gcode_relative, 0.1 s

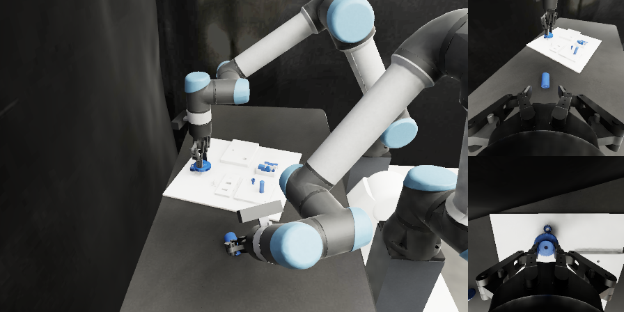R 621 -27 60, 0 0 -100, -26 -97 0, 31. L 452 393 116, 31 -67 -67, -91 -42 0, 59. Camera 441 1030 771, 5 -84 -55, -100 -7 0

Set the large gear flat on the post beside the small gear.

T1 G91 G1 X0.0 Y-0.4 Z0.2 A0.0 B0.0 C0.0 S0.3
T2 G91 G1 X0.0 Y0.0 Z0.0 A0.0 B0.0 C0.0 S59.7
